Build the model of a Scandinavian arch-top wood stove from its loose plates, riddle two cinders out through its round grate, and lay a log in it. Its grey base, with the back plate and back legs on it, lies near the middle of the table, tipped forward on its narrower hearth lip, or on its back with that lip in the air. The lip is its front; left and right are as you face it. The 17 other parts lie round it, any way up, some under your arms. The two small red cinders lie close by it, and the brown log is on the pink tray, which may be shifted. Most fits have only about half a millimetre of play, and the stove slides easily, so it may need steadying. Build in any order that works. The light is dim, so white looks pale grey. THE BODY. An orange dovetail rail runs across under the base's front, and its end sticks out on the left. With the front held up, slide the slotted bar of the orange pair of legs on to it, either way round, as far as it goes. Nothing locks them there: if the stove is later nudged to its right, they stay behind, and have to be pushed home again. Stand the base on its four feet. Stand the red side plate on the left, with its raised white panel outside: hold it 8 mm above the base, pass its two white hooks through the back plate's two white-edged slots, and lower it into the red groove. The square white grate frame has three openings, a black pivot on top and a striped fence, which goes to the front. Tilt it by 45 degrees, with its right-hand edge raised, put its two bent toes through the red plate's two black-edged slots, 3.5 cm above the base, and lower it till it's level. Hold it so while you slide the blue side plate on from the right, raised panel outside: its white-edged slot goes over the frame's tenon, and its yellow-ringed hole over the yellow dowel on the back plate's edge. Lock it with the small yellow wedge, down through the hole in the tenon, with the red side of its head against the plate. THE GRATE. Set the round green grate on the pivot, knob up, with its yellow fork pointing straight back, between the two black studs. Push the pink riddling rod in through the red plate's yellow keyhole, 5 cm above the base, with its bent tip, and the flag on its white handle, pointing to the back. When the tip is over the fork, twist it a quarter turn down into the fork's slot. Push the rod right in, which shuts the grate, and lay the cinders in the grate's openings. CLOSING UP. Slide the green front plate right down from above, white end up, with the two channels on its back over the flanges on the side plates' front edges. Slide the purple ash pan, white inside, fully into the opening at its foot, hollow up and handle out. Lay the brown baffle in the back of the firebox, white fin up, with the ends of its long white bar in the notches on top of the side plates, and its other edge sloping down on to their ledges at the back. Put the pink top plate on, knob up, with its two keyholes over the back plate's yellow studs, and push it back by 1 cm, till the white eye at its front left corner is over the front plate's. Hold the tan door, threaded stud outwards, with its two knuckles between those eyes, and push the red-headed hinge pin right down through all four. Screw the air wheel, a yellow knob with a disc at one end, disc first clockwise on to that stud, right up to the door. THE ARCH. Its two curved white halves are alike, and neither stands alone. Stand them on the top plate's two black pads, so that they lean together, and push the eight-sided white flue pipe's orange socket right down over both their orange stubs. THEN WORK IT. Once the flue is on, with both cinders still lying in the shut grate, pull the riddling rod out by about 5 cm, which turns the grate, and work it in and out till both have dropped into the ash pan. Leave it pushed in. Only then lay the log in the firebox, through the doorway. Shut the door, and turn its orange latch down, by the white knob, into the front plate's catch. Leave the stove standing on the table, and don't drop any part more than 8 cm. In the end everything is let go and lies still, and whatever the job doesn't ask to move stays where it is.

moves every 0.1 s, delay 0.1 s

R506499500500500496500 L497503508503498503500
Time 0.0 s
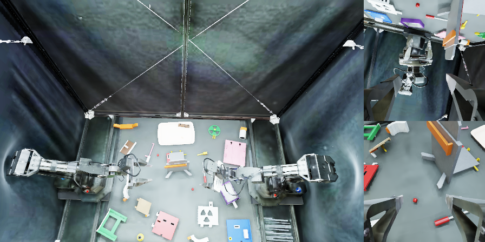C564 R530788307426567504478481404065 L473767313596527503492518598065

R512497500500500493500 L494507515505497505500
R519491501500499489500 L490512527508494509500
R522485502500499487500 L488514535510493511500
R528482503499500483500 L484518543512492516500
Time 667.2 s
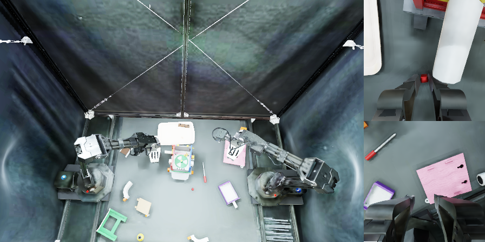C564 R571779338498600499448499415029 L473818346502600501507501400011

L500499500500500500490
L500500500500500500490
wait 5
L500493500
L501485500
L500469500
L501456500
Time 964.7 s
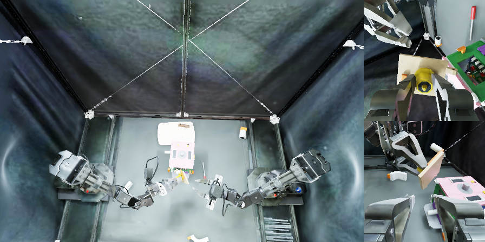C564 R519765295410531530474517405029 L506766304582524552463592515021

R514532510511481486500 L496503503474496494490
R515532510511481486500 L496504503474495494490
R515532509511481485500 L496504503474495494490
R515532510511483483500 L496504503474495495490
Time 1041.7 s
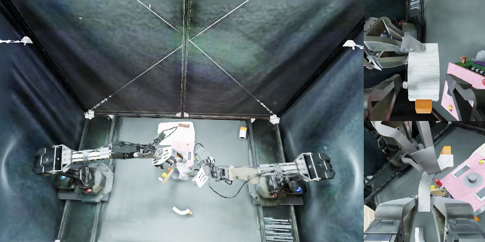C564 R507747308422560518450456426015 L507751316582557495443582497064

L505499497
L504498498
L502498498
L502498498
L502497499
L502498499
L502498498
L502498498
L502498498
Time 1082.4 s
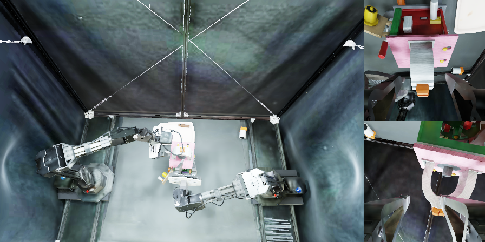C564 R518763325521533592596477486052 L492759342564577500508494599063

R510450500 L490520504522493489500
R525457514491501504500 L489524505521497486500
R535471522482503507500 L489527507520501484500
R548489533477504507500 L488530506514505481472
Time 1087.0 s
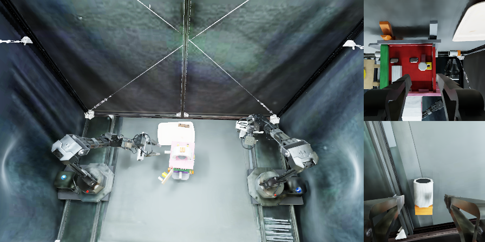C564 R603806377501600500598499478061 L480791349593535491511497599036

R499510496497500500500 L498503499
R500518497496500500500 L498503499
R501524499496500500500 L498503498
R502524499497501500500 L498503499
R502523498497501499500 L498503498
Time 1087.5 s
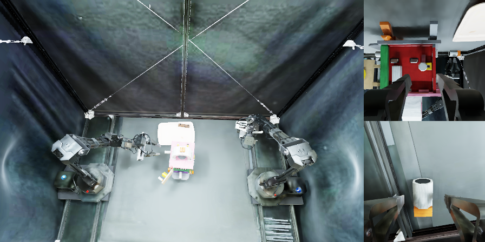C564 R603808378500600500598500479061 L479791349593535491511498599036

R501521497497501499500 L499503499
R500520496496501500500 L499502499
R500519494496500500500 L499502499
R500519495497500500500 L499502499
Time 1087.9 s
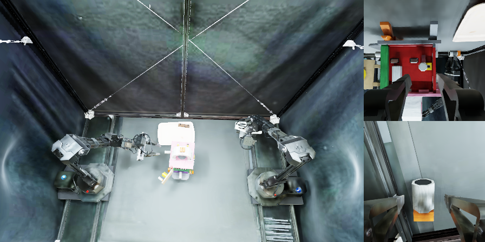C564 R603812379500600500598500478061 L479792349593535491511498599036

R501520495497501500500 L499502499
R500517495496500500500 L499502499
R500514494496500499500 L499502499
R501511495497500499500 L499502499
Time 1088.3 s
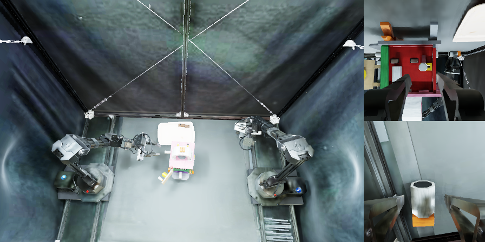C564 R603814379500600500598500478061 L479792349593535491511498599036

R500511495497500499500
R498511494497500500500
R498511493496500500500
R498511493496500500500
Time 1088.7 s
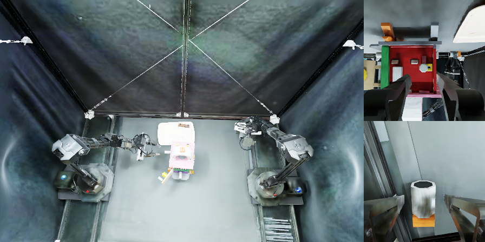C564 R604815378500600500598500478061 L479792349593536491511498599036

R498510494497500500500
R499510494497500500500
R499510494496500499500
R499510495497500499500
R499510495497500500500
R498510495497500500500
R499510495497500500500
R499510495497500500500
R498510495497500500500
R499510495497500499500
R499510495497499499500
R499510494496499499500
R498510494496500500500
R498510495497500500500
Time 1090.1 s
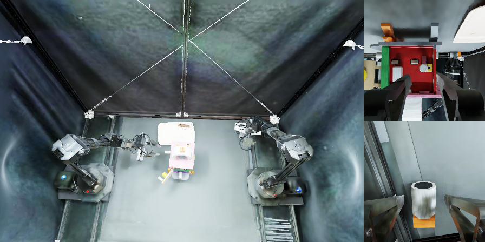C564 R604815378501600500598499478061 L479792349593536491511498599036

R499510496
R499510495497500500500
R498510495497500500500
R499510495497500500500
R499510495497500499500
R499510495497500499500
R499510495497499500500
R498510494496499500500
R498510494496500500500
R498510495497500500500
R499510495497500499500
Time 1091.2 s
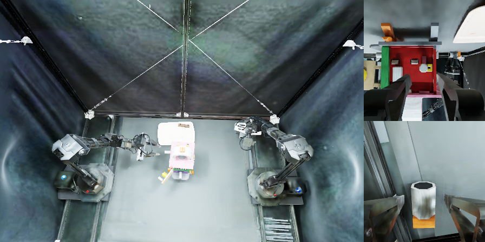C564 R604815378500600500598500478061 L479792349593536491511498599036

R499510495497500499500
R499510495497500500500
R498510494497500500500
R498510495497500500500
R499510494496500499500
R499510495497500500500
R499510495497499500500
R499510495497500500500
R498509495497500499500
R499510494496500499500
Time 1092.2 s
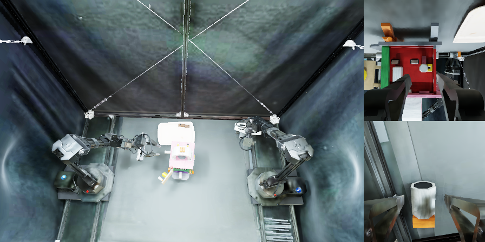C564 R603815378500600500598500478061 L479792349593536491511498599036

R498512493496500499500
R498514492495499499500
R498514492496499499500
R497512493496499500500
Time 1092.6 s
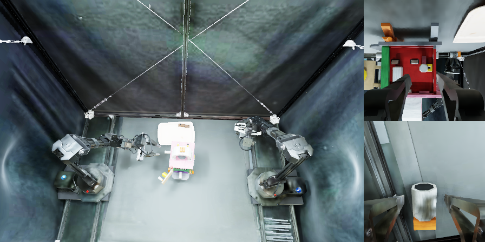C564 R604815378501600499597499478061 L479792349593536491511498599036

R497511494497499500500
R497511494497500500500
R498508495
R498506496498499500500
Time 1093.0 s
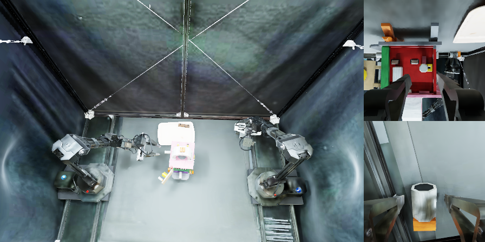C564 R604816378501600499597499478061 L479792349593536491511498599036

R498506497
R498506497
R498506497
R498506497
R498506497
R498506497
R498506497
R498506497
R498506497
R498506497
R499506497
R499506497
R499506497
R499506497
R499507496
R499508496
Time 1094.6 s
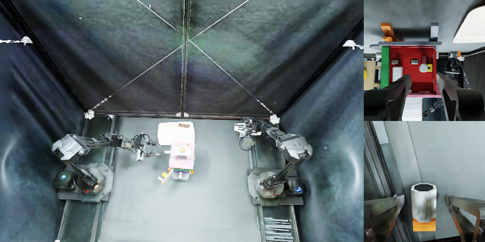C564 R604816378501600499598499478061 L479792349593536491511498599036

R499507495
R499505496
R499504497
R499504497
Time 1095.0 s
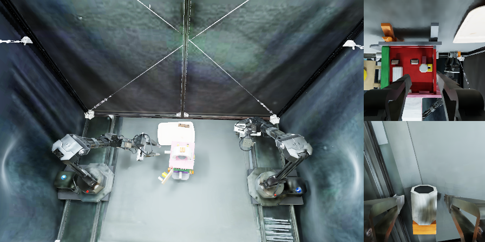C564 R604817378501600499598499478061 L479792349593536491511498599036

R499505496
R499505496
R499504497
R499504497
R499502498
R498502498
R498502498
R499502498
R499502498
R499502498
R499502498
R499502497
R499501498
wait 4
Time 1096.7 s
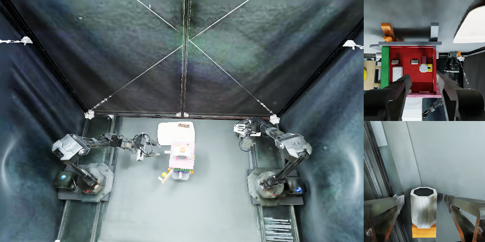C564 R603818377501600498598499479061 L479792349593536491511498599036

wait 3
R500499501500500500460
R500498502500500500460
R500498502500500500460
R500498503500500500466
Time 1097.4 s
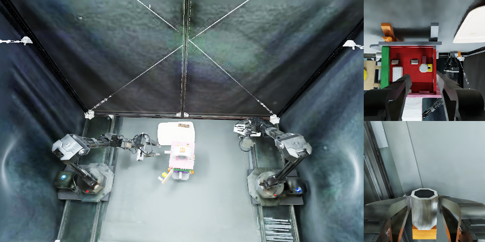C564 R603818376501600497598498479035 L479792349593536491511498599036

R500498502500500500466
R500498503501500500466
R499498504
R499498504
R499498504
R499498504
R499498504
R499498504
R499498503
R500498503
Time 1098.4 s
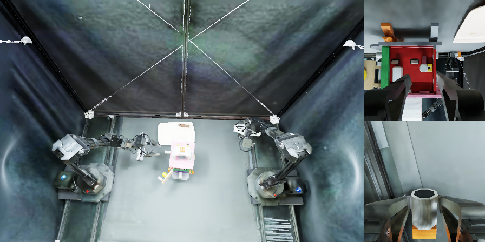C564 R603817376501600497598498479035 L479792349593536491511498599036

R500498502
R500498502
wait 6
R500492501
R501485500
R501469500
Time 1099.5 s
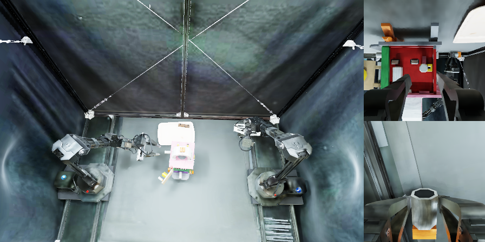C564 R603815377501600497598498479035 L479792349593536491511498599036

R500458501
R501441501
R501429500
R501423499
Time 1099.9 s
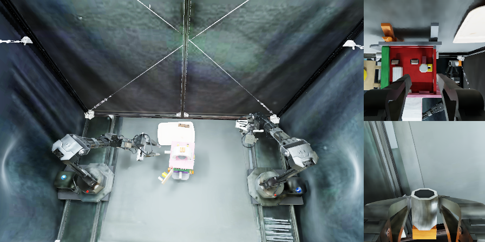C564 R603800377501600497598499479035 L479792349593536491511498599036

R500423498
R491432494501502500490
R483440492503503500490
R478457491511506502490
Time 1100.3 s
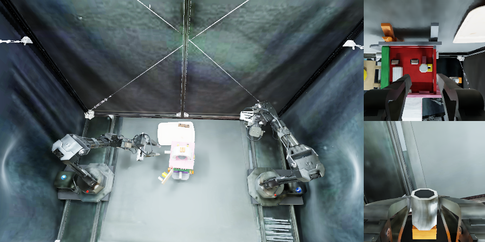C564 R601773376501600498597498477035 L479792349593536491511498599036

R478470492518509504490
R477479492521511508490
R475485489521510510490
R472489488519510513490
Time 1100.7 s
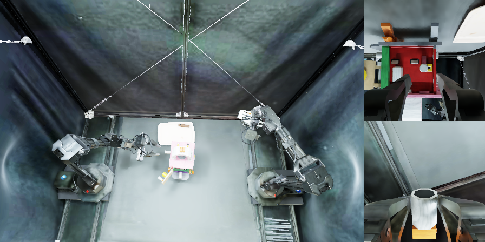C564 R592763373495597522593513465035 L479792349593536491511498599036

R469491487518509515490
R467493487516508518490
R466494486514507520490
R466494487511507521490
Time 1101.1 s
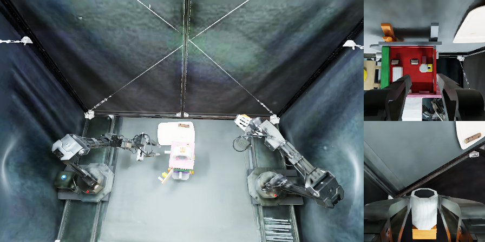C564 R582760369482589541584536459035 L479792349593536491511498599036

R466495486509506522490
R466495486506505524490
R466495486504505525490
R466495486501504525490
